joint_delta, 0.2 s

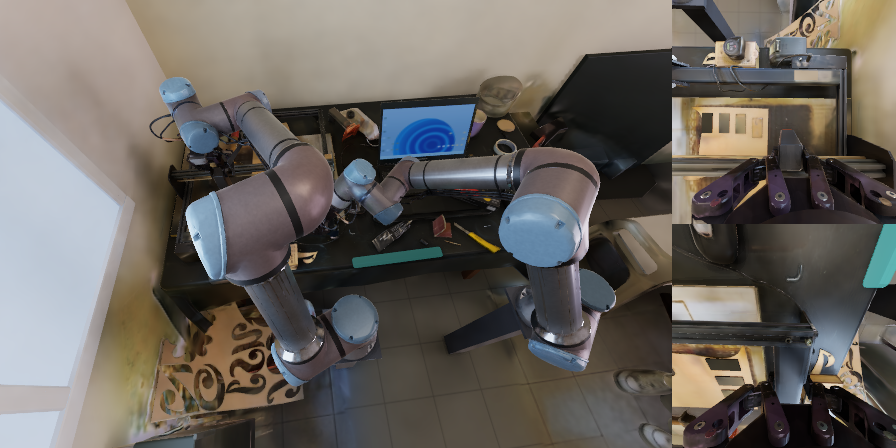R joints 136 -54 92 -151 -70 -39, 351 392 73, 1 50 -87, -100 0 -1, 47. L joints 114 -69 86 -106 -90 24, 519 678 190, 0 0 -100, 0 100 0, 37. Camera -154 377 952, 50 -7 -87, -12 -99 1

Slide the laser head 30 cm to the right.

R500500500500500500459 L481484523495499483463
